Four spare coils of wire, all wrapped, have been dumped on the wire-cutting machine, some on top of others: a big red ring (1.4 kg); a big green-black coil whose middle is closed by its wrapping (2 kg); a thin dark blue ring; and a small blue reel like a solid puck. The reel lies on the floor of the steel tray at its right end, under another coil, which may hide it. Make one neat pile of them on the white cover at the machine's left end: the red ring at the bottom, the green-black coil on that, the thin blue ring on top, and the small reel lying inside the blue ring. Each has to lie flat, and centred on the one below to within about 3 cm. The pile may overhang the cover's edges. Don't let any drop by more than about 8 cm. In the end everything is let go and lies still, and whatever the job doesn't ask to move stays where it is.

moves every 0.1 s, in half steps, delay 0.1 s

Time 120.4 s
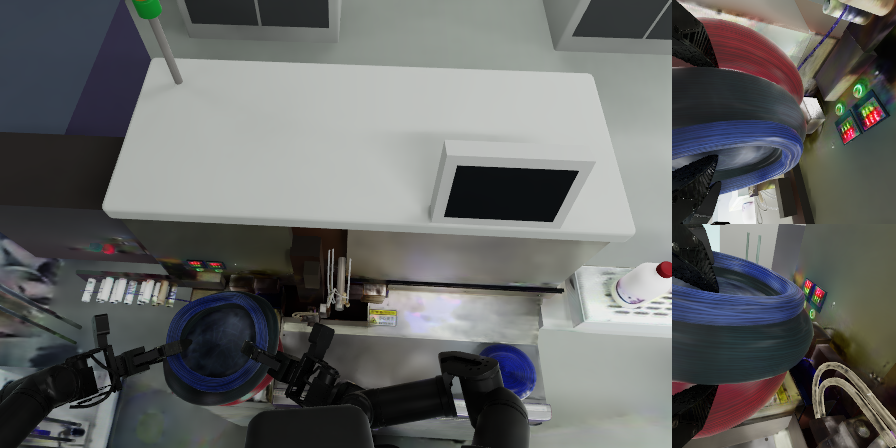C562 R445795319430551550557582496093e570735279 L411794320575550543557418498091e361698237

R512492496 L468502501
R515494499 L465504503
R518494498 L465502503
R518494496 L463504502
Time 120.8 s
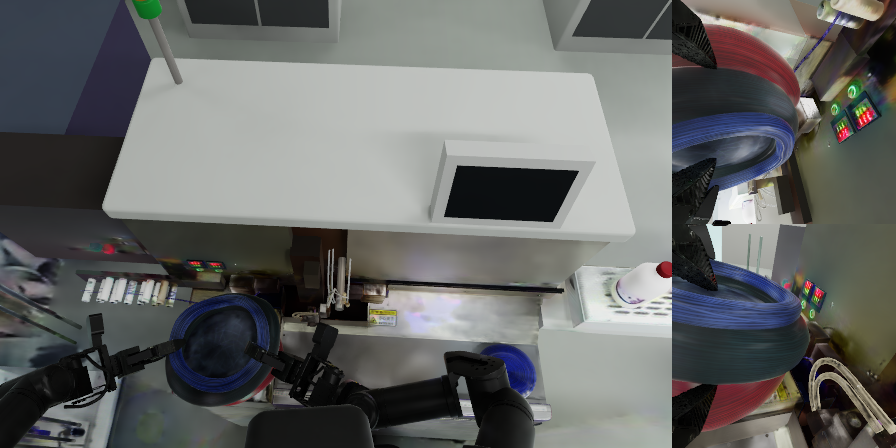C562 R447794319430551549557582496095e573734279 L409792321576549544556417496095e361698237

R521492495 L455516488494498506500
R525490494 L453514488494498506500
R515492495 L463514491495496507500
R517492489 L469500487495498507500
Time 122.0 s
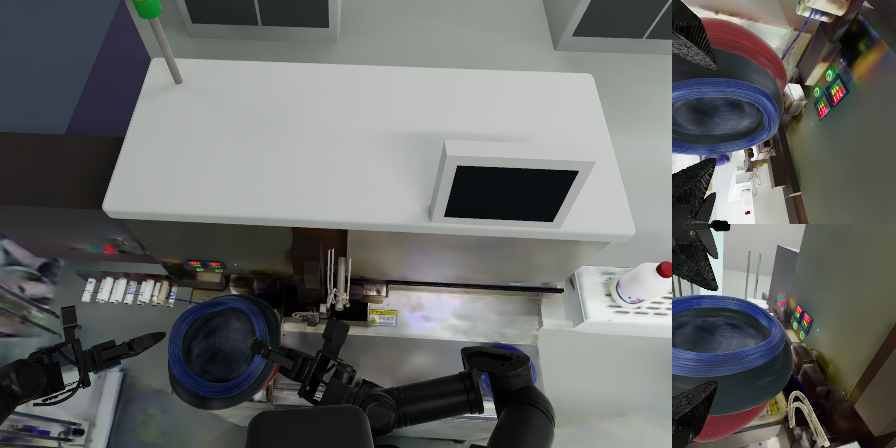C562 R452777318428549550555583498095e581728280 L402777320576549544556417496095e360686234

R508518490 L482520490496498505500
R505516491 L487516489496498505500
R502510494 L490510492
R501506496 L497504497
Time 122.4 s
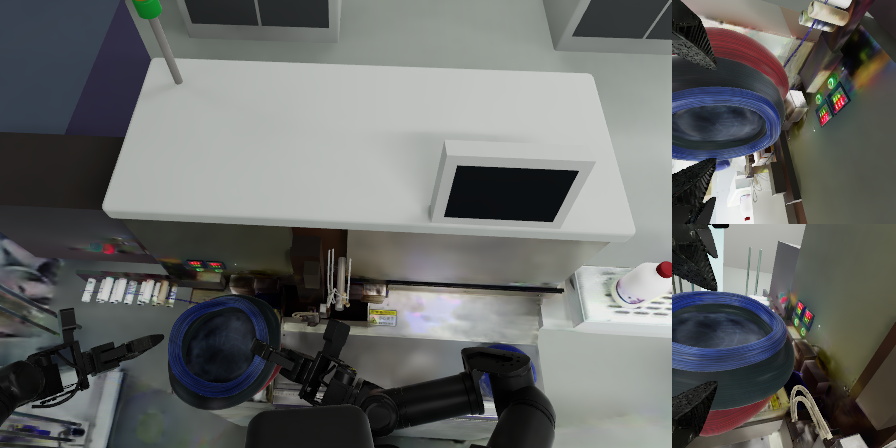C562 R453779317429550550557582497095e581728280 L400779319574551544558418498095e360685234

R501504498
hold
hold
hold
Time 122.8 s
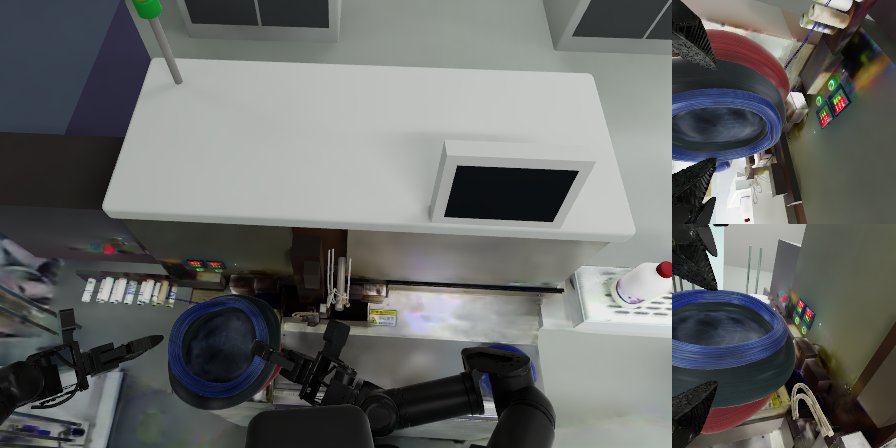C562 R453779317429551549557582497095e583727280 L400780319574551544558418498095e359684234

hold
R539476492499500491465 L522460497499502502465
R579452486498498482465 L542420494497504503465
R570454495500498489469 L542428496498506506470
R545476505502500494483 L530462500500506506484
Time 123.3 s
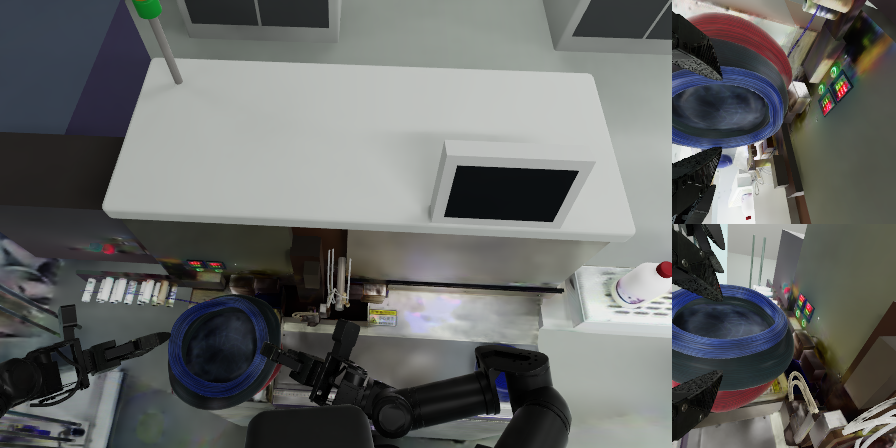C562 R462775314433557548563578496071e588723280 L405771318573553542559419499070e359678232

R531492502 L527480497499506504500
R530492500499500496500 L525478500499504504500
R530492500 L525478502499504504500
R530490500501500496500 L525478500499506504500
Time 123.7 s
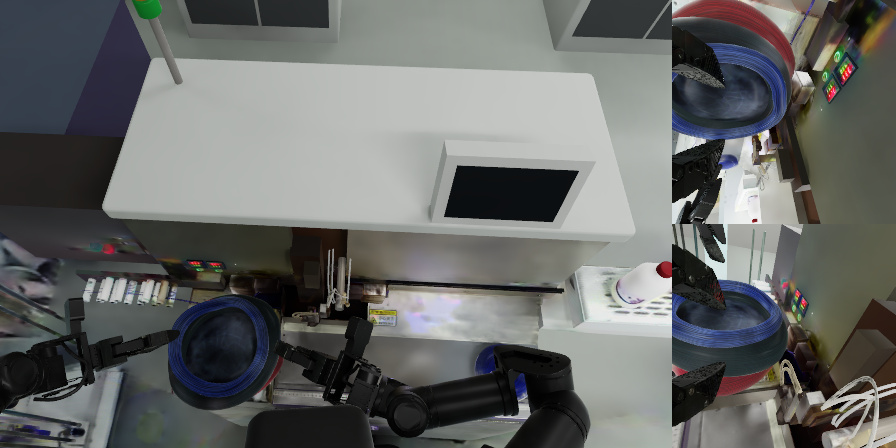C562 R469773314434559547565576496061e594718278 L410767317573557539562422499060e360675231

R532492501 L523478500499504504500
R528494499499498496500 L523478502499504504500
R527498501 L523488500
R528500504 L525494502
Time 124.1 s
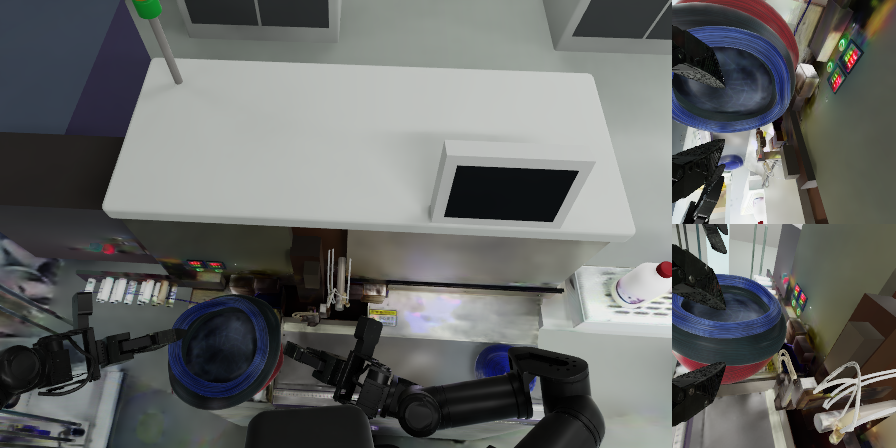C562 R475773313436561546568574496061e600714275 L415764317572559536564423498060e360673231

R530504504 L525500500
R531506502 L528502499
R531506502501500498500 L528502499
R532506501 L528500499
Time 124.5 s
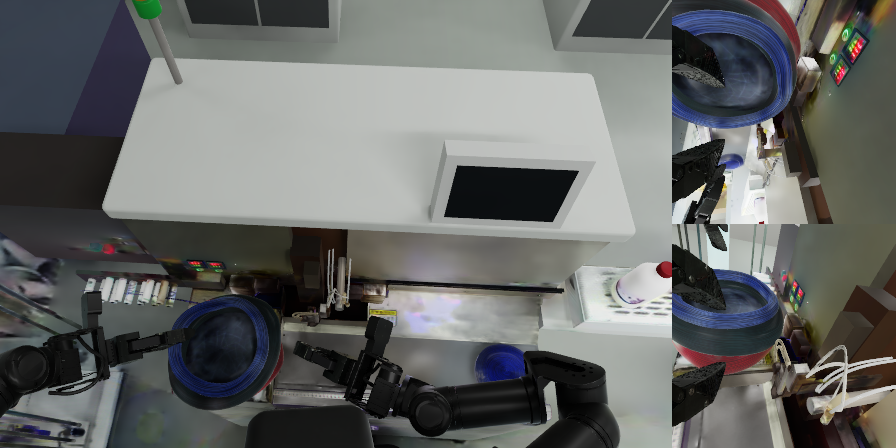C562 R481774313436561546568573497061e604711272 L420764317572559536564423498060e360674231

R530504500501500498500 L526500499
R527506501 L526500499
R527506503501500498500 L526502499
R529506502 L526502499
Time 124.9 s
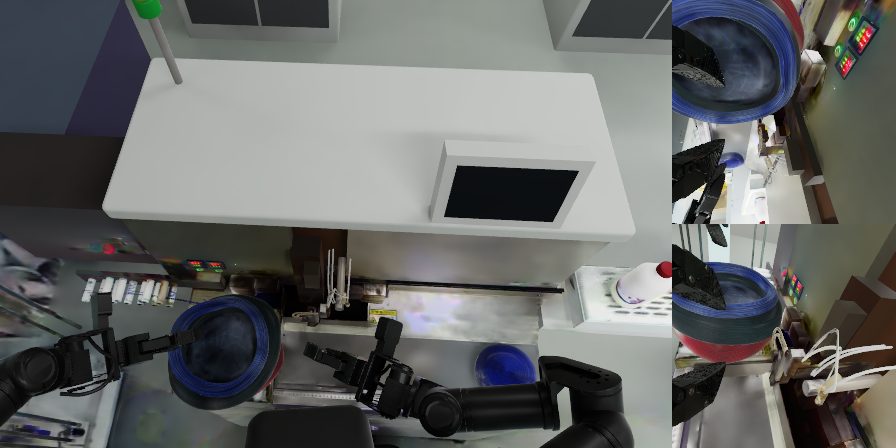C562 R486775313436562546569573497061e607709269 L424765317572559536564423498060e360674231

R531506502499502497500 L528500499
R531506502 L528500499
R529504502 L528500499
R531506502501500498500 L526502499
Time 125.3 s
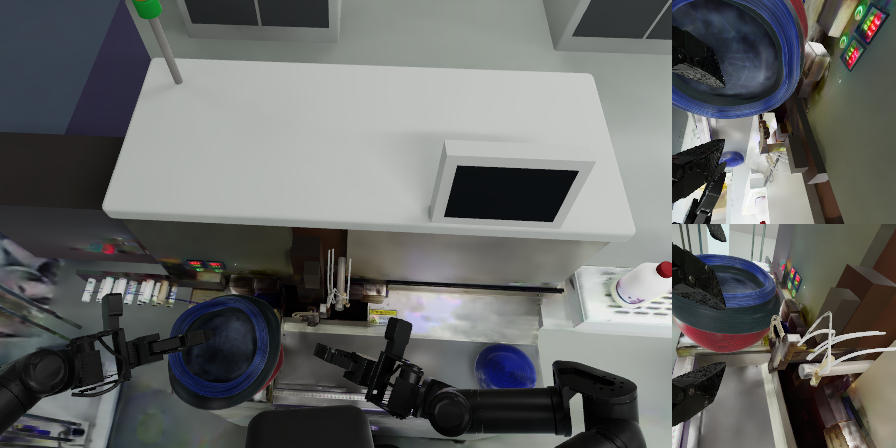C562 R492777313437563546570572496061e611705265 L430765316572559536564423498060e360676232

R531508502 L526502499
R528506504 L526502499
R529508502501500496500 L526502499
R531508502 L527502497
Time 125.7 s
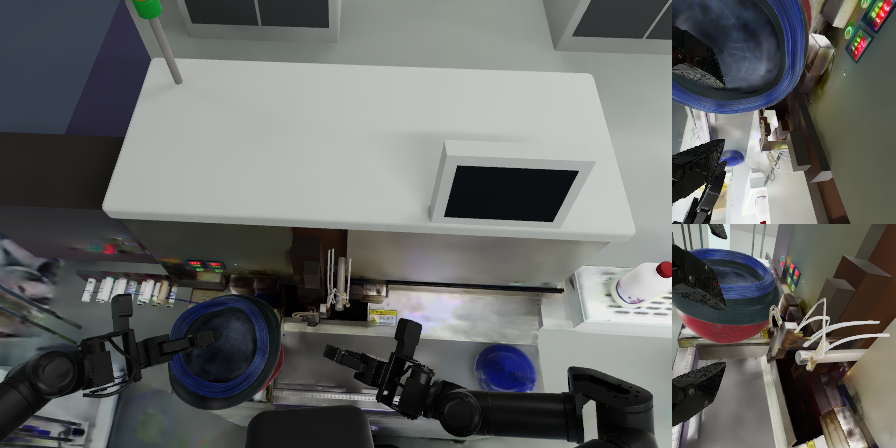C562 R497779312438564545570571496061e613703262 L434766316572559536564423498060e359677232

R530506504 L529502497
R532506505 L529502497
R531508502499500497500 L529502497
R533508503 L527502497
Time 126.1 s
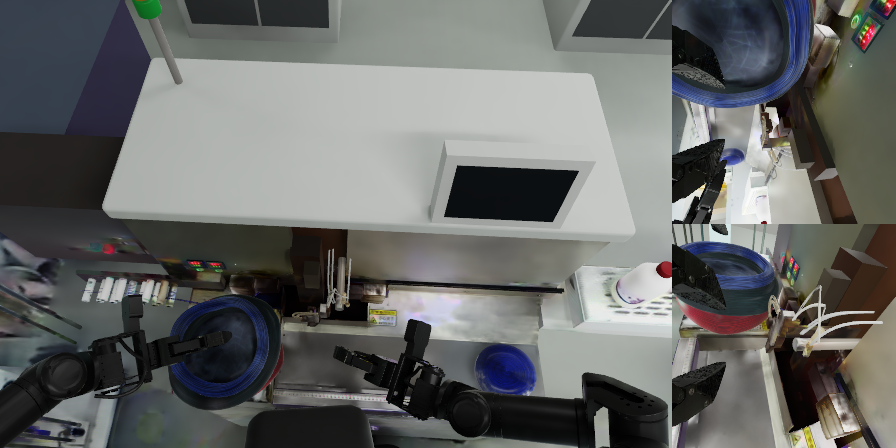C562 R502781312439565545571570496061e616700259 L439766316572559536564423498060e359679233

R532506505 L527502497
R530506504501502498500 L524502498
R528506504 L526502499
R528506504501500498500 L526502499
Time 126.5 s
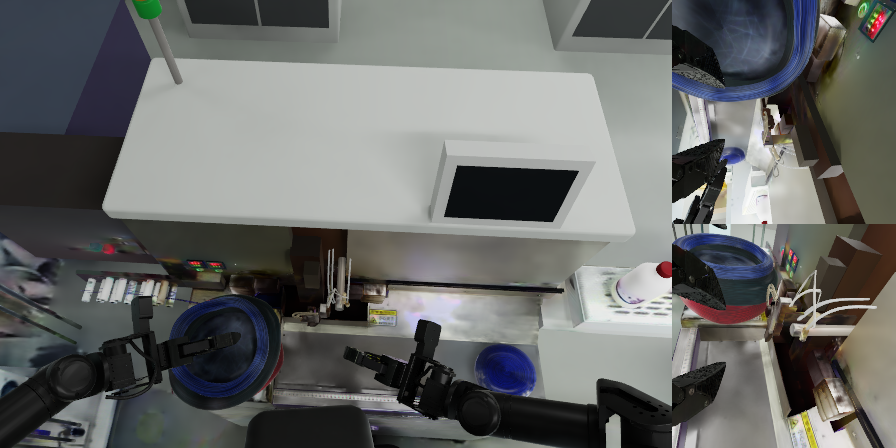C562 R508782312439566545572569496061e618697255 L444767316572559536564423498060e359681234

R533508503 L529502497
R531508502501500496500 L529502497
R531508502 L529502497
R530506504 L527502497
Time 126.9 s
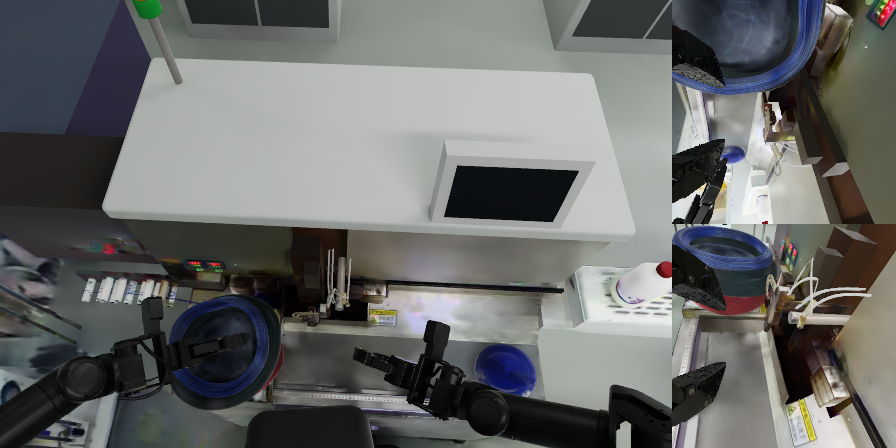C562 R514784312440567544573568496061e619694252 L450768315572559536564423498060e360684235

R532506505 L527502497
R528506504501500498500 L527502497
R529506502 L526500499
R530506504501500498500 L526502499
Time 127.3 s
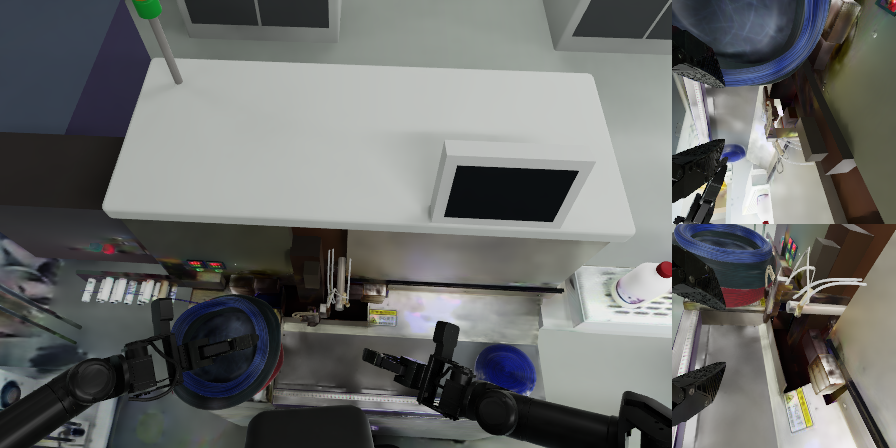C562 R519786312441567544574567496061e620692249 L454768315572559536564423498060e360687236

R533508503 L528502499
R530506504501502496500 L529502497
R531508502 L527502497
R529508502 L527502497
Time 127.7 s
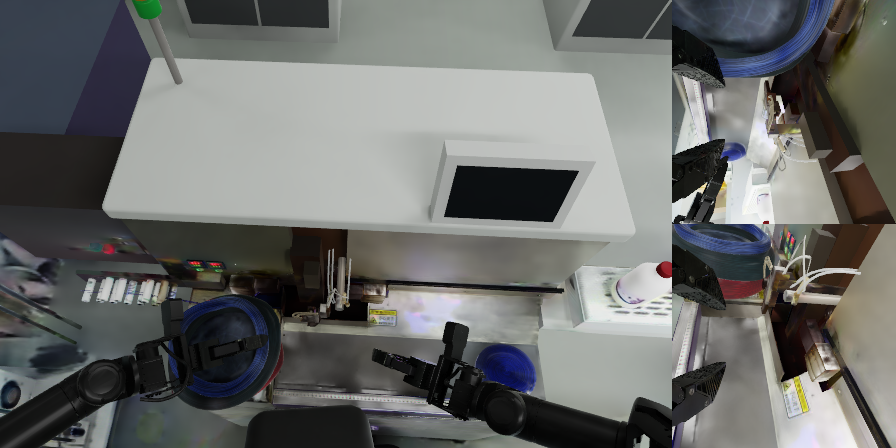C562 R525787312442568544575566496061e621690246 L459769315572559536564423498060e360691237

R531508502501500498500 L529502497
R529508502 L526500499
R528506504501500498500 L524500498
R531506502 L526502499
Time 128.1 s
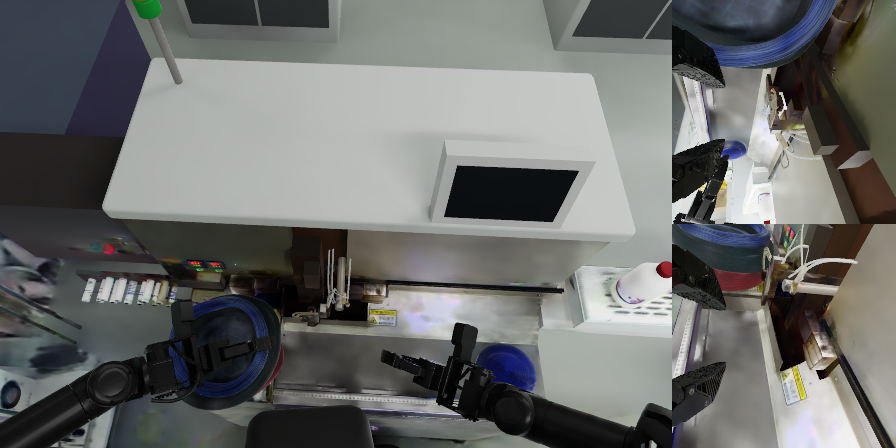C562 R531790312443569544576565496061e622689244 L464769315572559536564423498060e361695238

R530506504501500498500 L529502497
R532506505 L529502497
R530504504501500496500 L526502499
R532506505 L527502497
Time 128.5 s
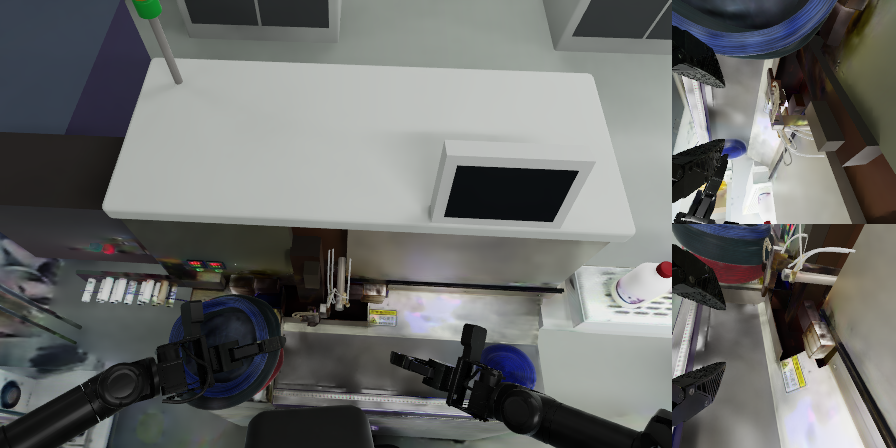C562 R537792311444570543576564495061e622687242 L470770314572559536564423498060e362699240

R530504506 L527502497
R530504506 L526502499
R528504506501500496500 L526502499
R530506506 L526504499
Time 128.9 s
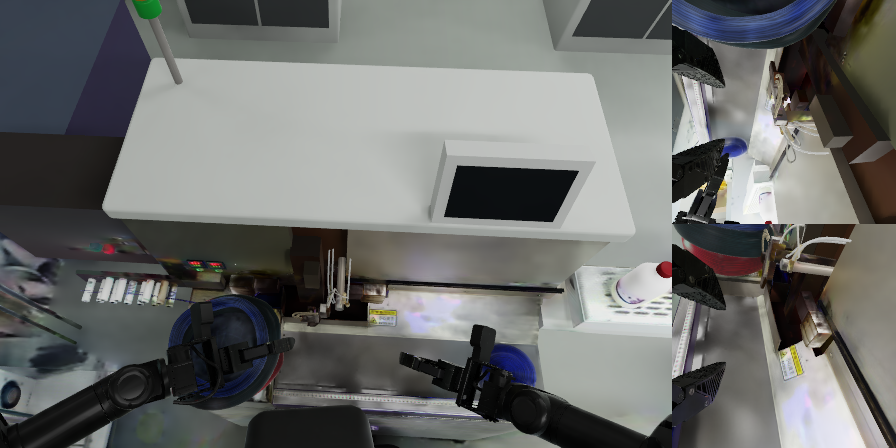C562 R543793311444571543577563495061e623686240 L474771314572559536564423498060e364704241

R530506506 L526504499
R532506505 L526504499
R530506504501498498500 L526504499
R531506502 L528506499
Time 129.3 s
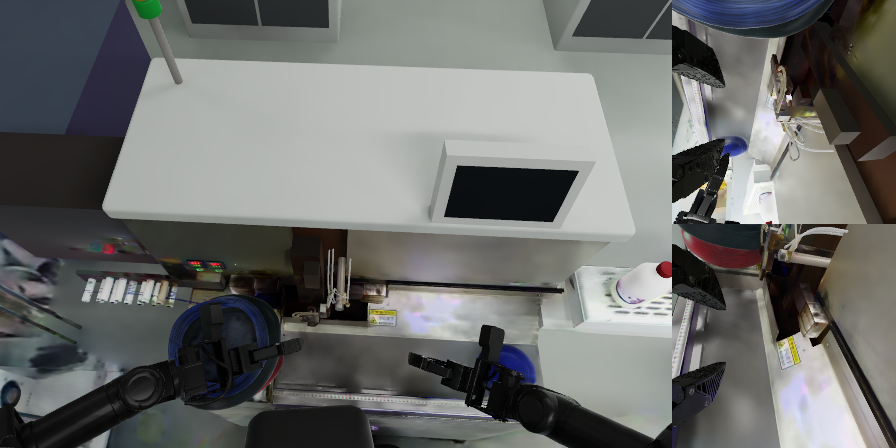C562 R548795311445572543578563496061e623685238 L479772314572559536564423498060e366708243

R532504507501500496500 L526506499
R530504506 L523506500
R528504506 L521508501
R530504506 L523510502
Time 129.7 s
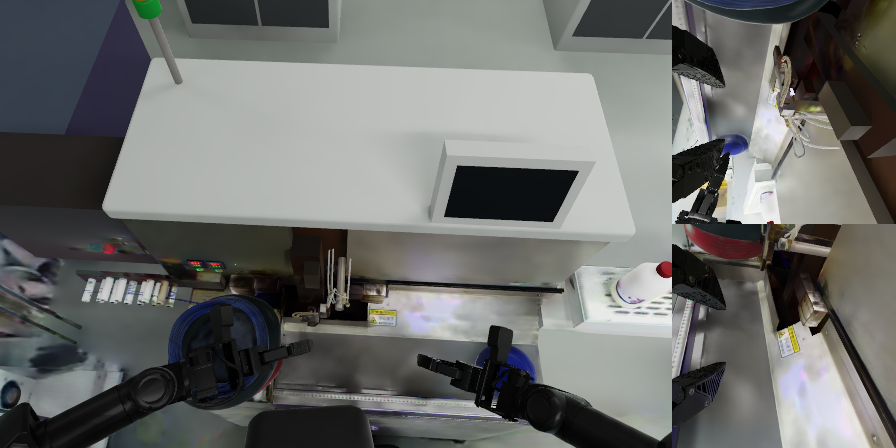C562 R553796311446572542579562496061e623685238 L484773313572559536564423498060e368712244

R530506504501500496500 L523512502
R530506504 L523512502
R528506504 L521512501
R530506504 L522512499
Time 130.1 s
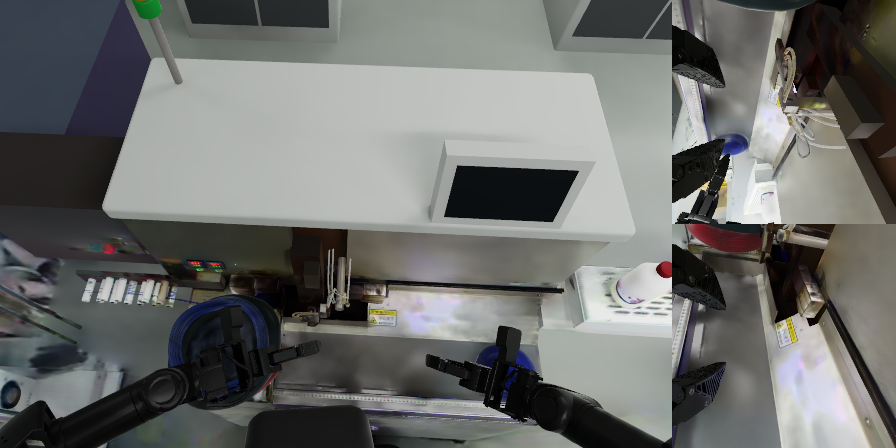C562 R559798311447573543580560496061e623684237 L489775313572559536564423497060e371718246

R531506502501500498500 L522514499
R529506502 L521512501
R528506504501500498500 L518514502
R529506502501498496500 L518516502
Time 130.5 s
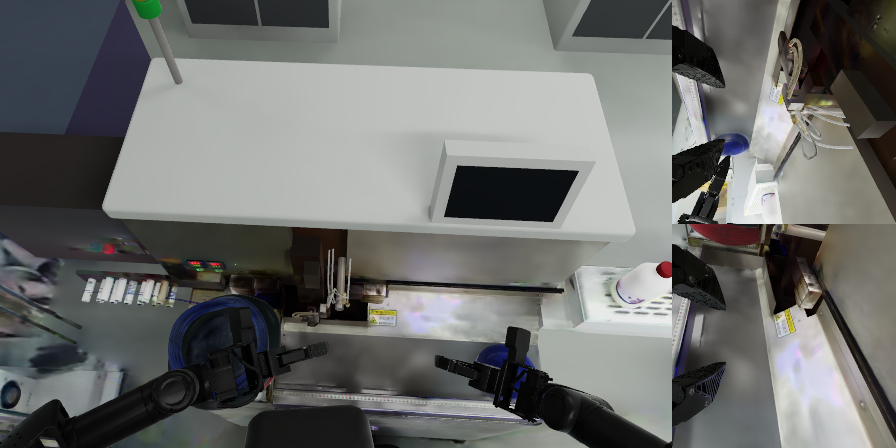C562 R564800311447574542580560496061e623684236 L492778313572559536564423498060e373721247

R531506502 L519518500
R530506504 L521518501
R530508504499500497500 L519518500
R529508502 L518516502
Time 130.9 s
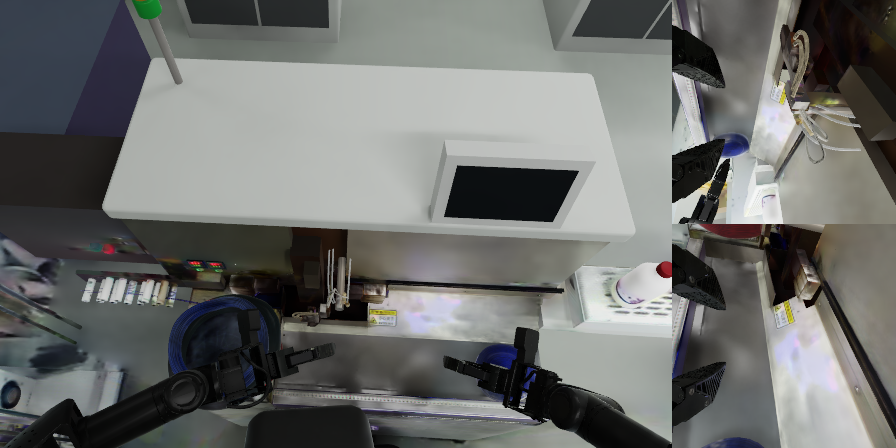C562 R570802311448575542581559496061e623684236 L496781313572559536564423497060e376725248

R528504506 L518518502
R526504505 L518516502
R526506505501500496500 L516516502
R527508503 L516518502
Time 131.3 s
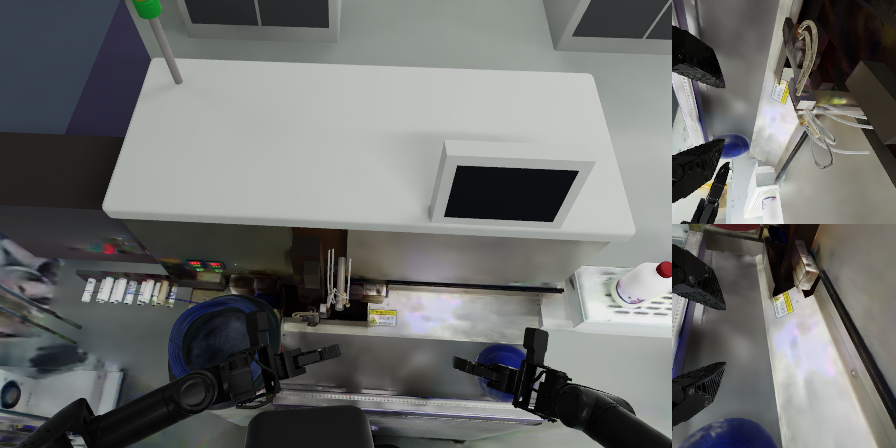C562 R576803311449575542582558495061e623684236 L500784314572559536564423497060e379729249

R527508503 L519520500
R527508501 L519520500
R528508499501498498500 L519518500
R528510499 L516518502
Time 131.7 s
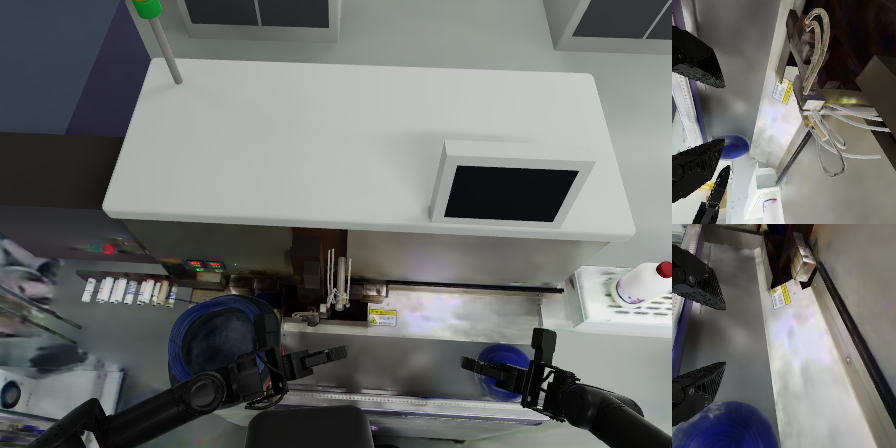C562 R582805311450576542582557496061e623684237 L504788314572559536564423497060e383732250

R527510501499500497500 L518520502
R523510500 L516518502
R523508500 L517516500
R526508499501498498500 L518518502
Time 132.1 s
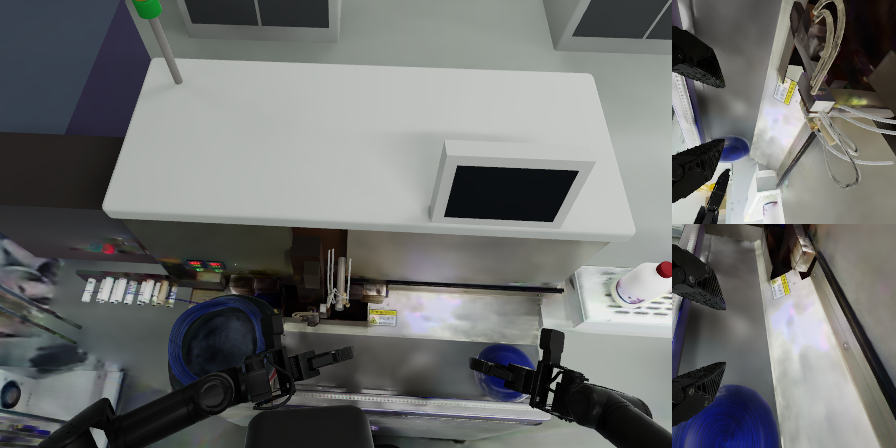C562 R587806311451576542583556495061e623684237 L507791314572559536564423498060e386735250

R528510499 L519520500
R527508501 L519518500
R528510499499498497500 L518518502
R528510499 L518518502
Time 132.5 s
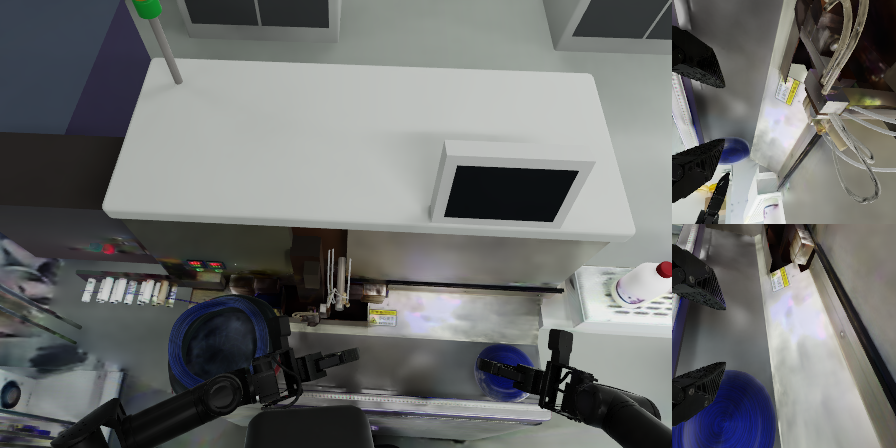C562 R593808311451577541584555496061e623685238 L511794314572559536564423498060e389738251

R525508500 L518518502
R525508500501500498500 L518516502
R526510499 L518516502
R525510500501500498500 L516516502
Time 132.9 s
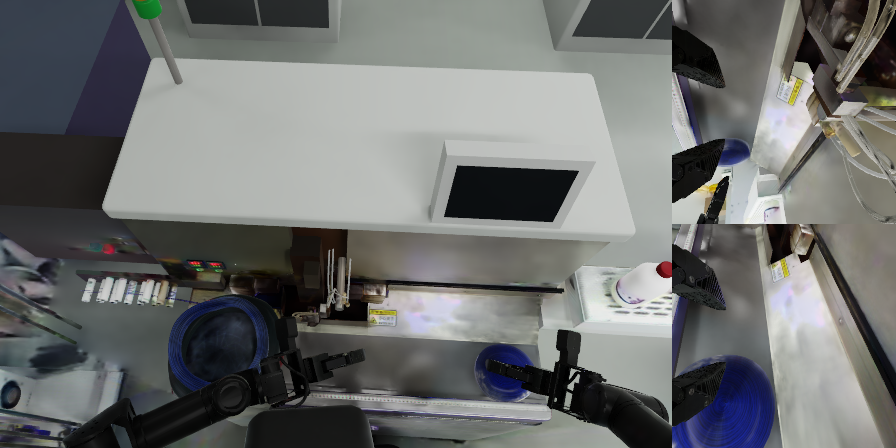C562 R599810311452578541584554496061e623686239 L514798314572559536564423498060e393740252

R527510501 L518518502
R525508500499498497500 L518518502
R528510499 L519518500
R527508503 L518518502
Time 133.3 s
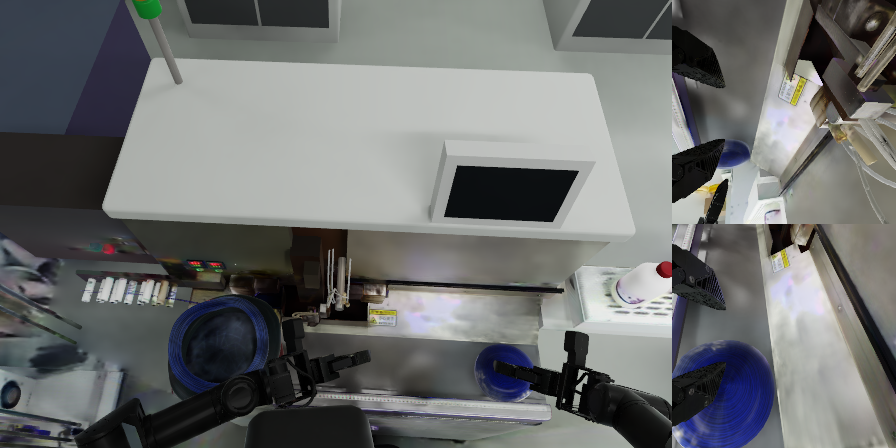C562 R605812310453579540585553496061e622687241 L518802314572559536564423498060e397743252

R527510501501500496500 L519518500
R525510500 L516516502
R524508498 L518516502
R525508500 L518518502
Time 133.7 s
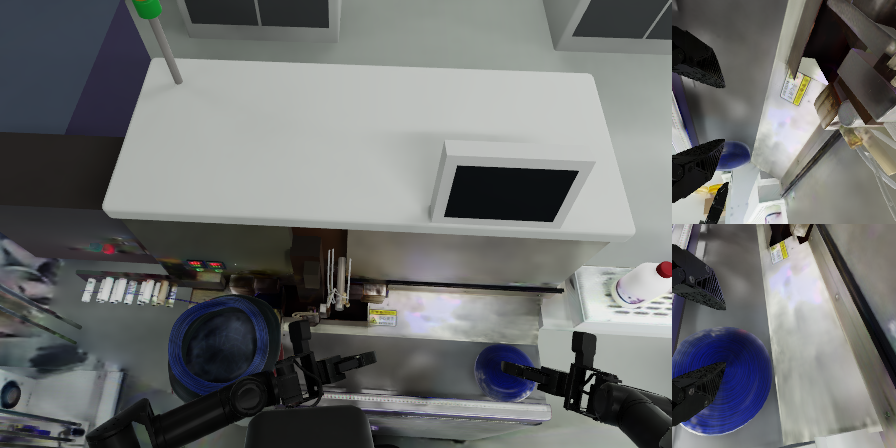C562 R610813310455579541586551496061e622689242 L522805314572559536564423498060e401745253

R527510501499498497500 L518518502
R527510501 L518518502
R527510501 L518518502
R528510499 L518516502
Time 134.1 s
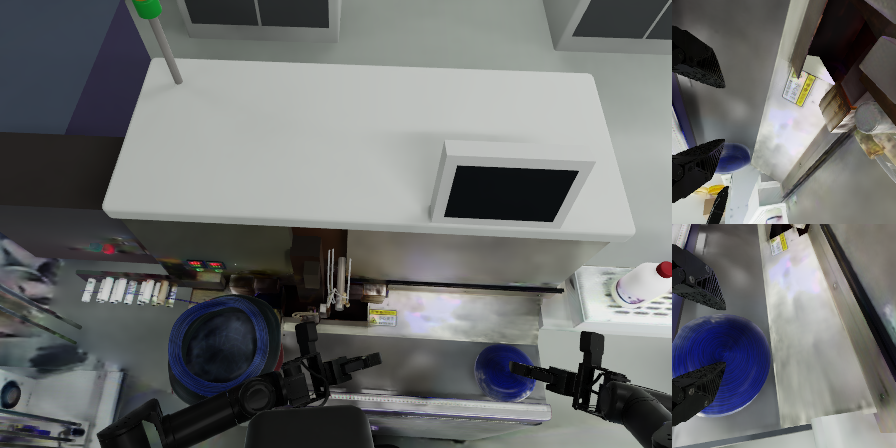C562 R615815310455580540586551496061e622691244 L525808314572559536564423498060e404746253

R526510499499498497500 L518516502
R525510500 L518516502
R521508501501500498500 L516516503
R519508500 L513514505
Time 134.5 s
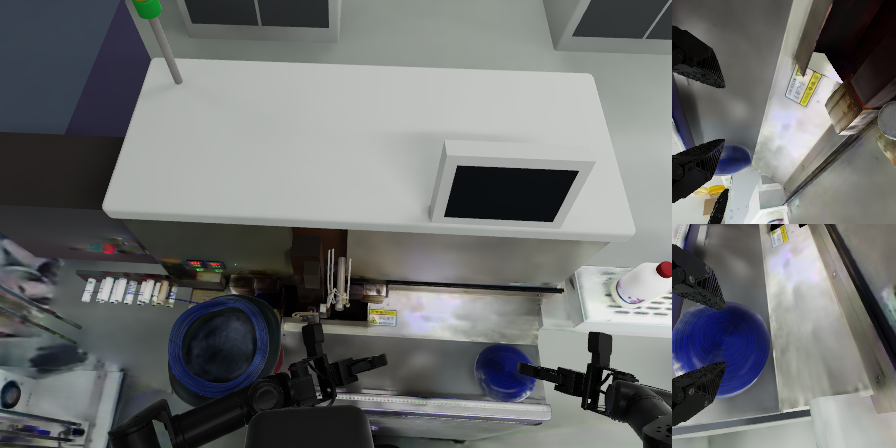C562 R622817310456581540587549496061e621693247 L529812314572559536564423498060e408748254

R517506500 L511512504
R516506502501498498500 L512508502
R515506501 L512508502
R512506502 L509508503
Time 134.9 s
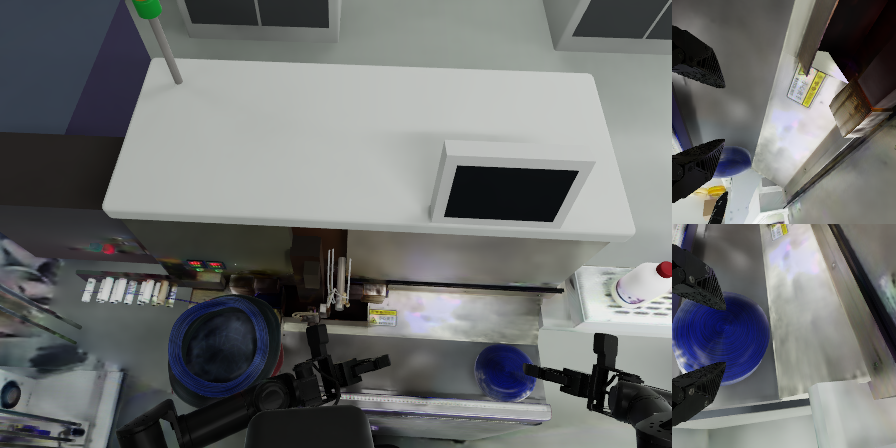C562 R625818310457581540587549496061e620695248 L531814314572559536564423498060e410749254

R511506500 L508508503
R508504501 L507506505
R508504501 L508506503
R508504503501500498500 L507506505
